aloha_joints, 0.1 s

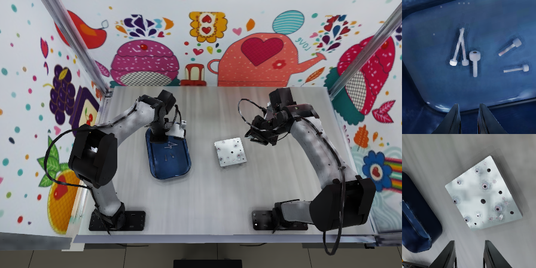R joints 9 80 68 -63 -24 34, 272 -188 176, 16 43 -89, -33 -82 -46, 24. L joints -26 107 78 -60 0 64, 310 150 75, 1 0 -100, -100 0 -1, 16. Camera -90 0 901, 46 -1 -89, 0 -100 1
[-0.450, 1.869, 1.369, -1.056, -0.001, 1.115, 0.17, 0.163, 1.405, 1.192, -1.102, -0.413, 0.598, 0.24]

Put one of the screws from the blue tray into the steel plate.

[-0.461, 1.885, 1.296, -0.992, -0.001, 1.068, 0.17, 0.163, 1.405, 1.192, -1.102, -0.413, 0.598, 0.23]
